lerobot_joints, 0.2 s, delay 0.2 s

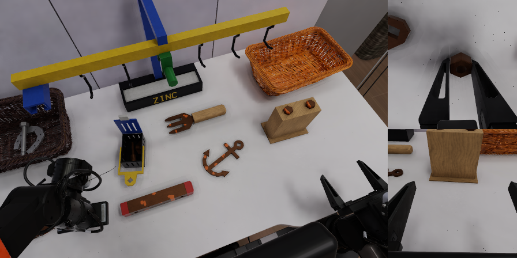R joints -1 0 0 2 1 0, 127 -330 110, 100 0 -7, 0 -100 1, 97. L joints -19 100 -57 42 2 -8, 240 256 12, 1 0 -100, -17 -99 -1, 22. Camera 89 50 655, 43 -16 -89, -34 -94 0
{"right_j1.pos": -0.7, "right_j2.pos": -0.2, "right_j3.pos": -0.3, "right_j4.pos": 1.9, "right_j5.pos": 1.1, "right_j6.pos": -0.2, "right_grip.pos": 100, "left_j1.pos": -18.5, "left_j2.pos": 100.5, "left_j3.pos": -56.9, "left_j4.pos": 41.6, "left_j5.pos": 1.6, "left_j6.pos": -7.9, "left_grip.pos": 23}

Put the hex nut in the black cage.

{"right_j1.pos": -0.7, "right_j2.pos": -0.2, "right_j3.pos": -0.3, "right_j4.pos": 1.9, "right_j5.pos": 1.1, "right_j6.pos": -0.2, "right_grip.pos": 100, "left_j1.pos": -20.3, "left_j2.pos": 98.8, "left_j3.pos": -68.5, "left_j4.pos": 53.6, "left_j5.pos": 2.2, "left_j6.pos": -12.4, "left_grip.pos": 0}
